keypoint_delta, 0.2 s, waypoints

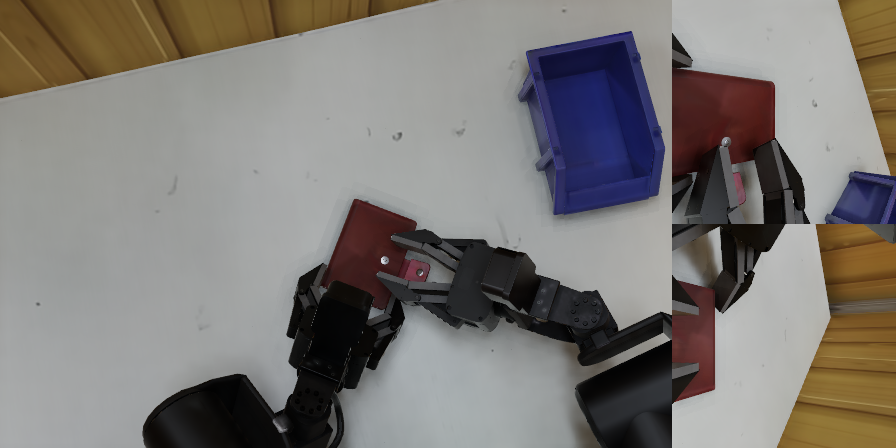R 68 907 129, -86 37 34, 36 0 93, 36. L 24 941 105, 28 64 72, 93 0 -36, 78. Camera 954, 0 98 19, 100 0 0

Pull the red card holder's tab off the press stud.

R500500500498499495502499504 L500500500489500504511500496
